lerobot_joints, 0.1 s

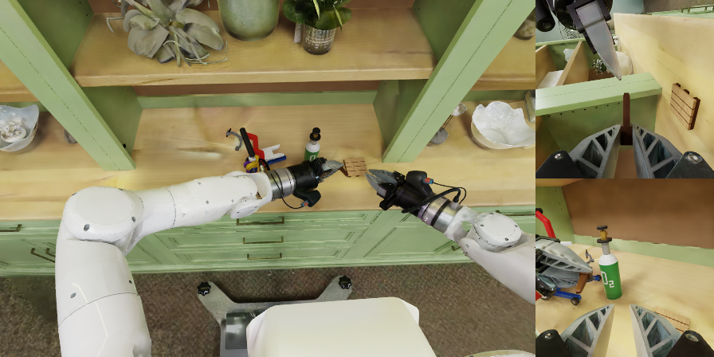R joints -108 -5 70 -103 76 -17 21, 476 -248 118, 75 60 -28, 60 -79 -10, 18. L joints 8 -64 33 -82 17 -4 28, 507 -159 130, 34 -93 -17, 7 20 -98, 9. Camera 85 53 809, 50 -2 -87, -5 -100 0
{"right_j1.pos": -107.9, "right_j2.pos": -4.6, "right_j3.pos": 70.3, "right_j4.pos": -102.9, "right_j5.pos": 75.7, "right_j6.pos": -17.4, "right_j7.pos": 20.7, "right_grip.pos": 20, "left_j1.pos": 8.2, "left_j2.pos": -63.8, "left_j3.pos": 32.8, "left_j4.pos": -82.3, "left_j5.pos": 17.1, "left_j6.pos": -4.1, "left_j7.pos": 28.0, "left_grip.pos": 11}

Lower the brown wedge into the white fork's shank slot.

{"right_j1.pos": -105.4, "right_j2.pos": -7.5, "right_j3.pos": 70.5, "right_j4.pos": -102.4, "right_j5.pos": 72.5, "right_j6.pos": -13.6, "right_j7.pos": 22.2, "right_grip.pos": 21, "left_j1.pos": 4.6, "left_j2.pos": -56.9, "left_j3.pos": 34.4, "left_j4.pos": -89.2, "left_j5.pos": 17.6, "left_j6.pos": -6.8, "left_j7.pos": 27.1, "left_grip.pos": 0}
